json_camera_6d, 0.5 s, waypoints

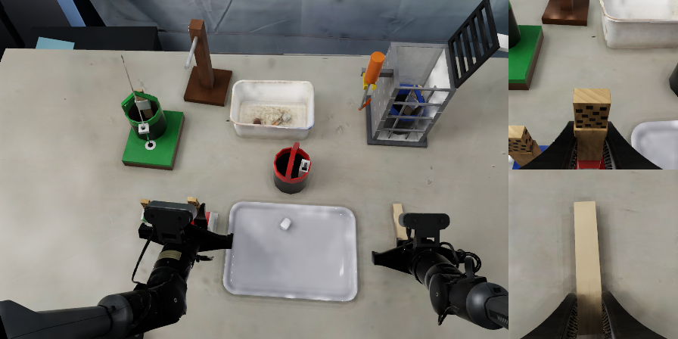R 300 147 846, 2 -17 99, 100 -2 -2, 16. L -109 76 799, 13 -55 83, 99 11 -9, 17. Camera 850, -3 -44 -90
{"right": {"position": [0.300, 0.147, 0.846], "rotation": [-0.027, -0.986, -0.166, 0.999, -0.024, -0.022], "gripper": 0.016}, "left": {"position": [-0.109, 0.076, 0.799], "rotation": [0.041, -0.829, -0.557, 0.990, 0.107, -0.087], "gripper": 0.017}}

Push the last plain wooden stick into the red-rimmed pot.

{"right": {"position": [0.300, 0.141, 0.830], "rotation": [-0.030, -0.988, -0.153, 0.999, -0.027, -0.021], "gripper": 0.000}, "left": {"position": [-0.108, 0.079, 0.807], "rotation": [0.039, -0.830, -0.556, 0.991, 0.104, -0.086], "gripper": 0.000}}
